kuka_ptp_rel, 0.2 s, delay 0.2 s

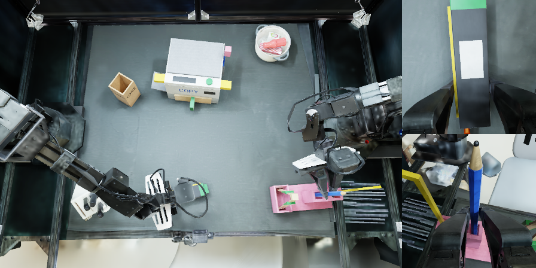R joints 4 -18 60 65 81 -133, -206 -334 161, -87 -25 -42, -27 96 0, 10. L joints -36 21 19 28 39 -72, -206 83 18, 10 -36 -93, -96 -27 0, 40. Camera -236 -4 906, 25 0 -97, -1 -100 0

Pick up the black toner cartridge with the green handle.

R: PTP_REL {A1 0.02, A2 2.11, A3 0.81, A4 0.54, A5 -1.22, A6 -2.72}
R: GRIP(0.0)
L: GRIP(19.9)
